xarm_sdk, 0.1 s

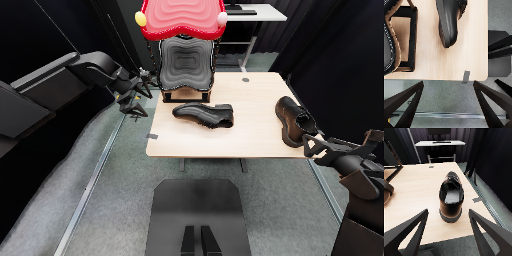R 370 -405 113, 91 -16 -38, -17 -99 -1, 79. L 522 207 126, -1 -46 -89, -100 -2 2, 99. Base. Camera 218 27 449, 51 0 -86, -1 -100 0
right.set_servo_cartesian([370.1, -405.2, 112.6, -178.6, -67.8, -11.2])
right.set_gripper_position(673)
left.set_servo_cartesian([521.7, 207.0, 125.8, 178.4, -27.2, -88.2])
left.set_gripper_position(842)
base.move(0.0, 0.0, 0.0)

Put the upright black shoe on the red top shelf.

right.set_servo_cartesian([365.5, -407.9, 109.9, -178.8, -67.8, -11.5])
right.set_gripper_position(679)
left.set_servo_cartesian([521.7, 209.1, 123.7, 178.1, -26.4, -88.5])
left.set_gripper_position(850)
